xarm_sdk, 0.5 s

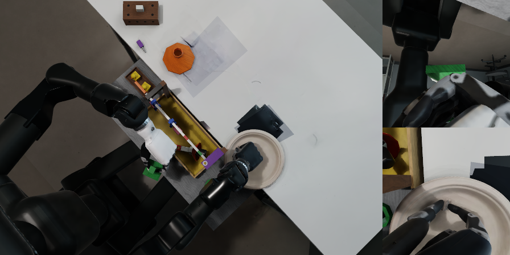R 596 -146 17, -4 24 -97, 100 7 -2, 6, tips -9 92 176, -14 122 186, -23 87 125, -40 84 125, -57 84 116. L 316 -23 167, -71 -37 -60, 45 -89 2, 16, tips 21 100 168, 22 144 173, 26 104 118, 46 107 114, 62 108 107. Camera 437 -63 1102, 6 8 -100, 80 -61 0
right.set_servo_cartesian([595.5, -145.7, 17.3, -178.6, -13.8, 93.9])
right.set_gripper_position(56)
right.move_thumb(-8.7, 92.0, 176.2)
right.move_index(-14.3, 121.7, 185.9)
right.move_middle(-22.6, 86.9, 125.2)
right.move_ring(-39.7, 83.9, 125.0)
right.move_little(-57.3, 83.7, 116.4)
left.set_servo_cartesian([316.3, -23.3, 167.3, 178.5, 53.0, 25.3])
left.set_gripper_position(145)
left.move_thumb(21.2, 100.3, 168.4)
left.move_index(22.4, 143.6, 173.4)
left.move_middle(25.8, 104.4, 118.1)
left.move_ring(46.3, 106.8, 113.8)
left.move_little(61.7, 108.2, 107.3)

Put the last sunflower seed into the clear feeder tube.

right.set_servo_cartesian([513.1, -186.4, 48.2, -178.7, -14.0, 107.6])
right.set_gripper_position(14)
right.move_thumb(-9.1, 91.2, 176.5)
right.move_index(-14.4, 122.6, 186.1)
left.set_servo_cartesian([316.3, -23.3, 167.2, 178.5, 53.0, 25.3])
left.set_gripper_position(0)
left.move_thumb(21.4, 99.6, 168.5)
left.move_index(22.4, 142.8, 173.2)
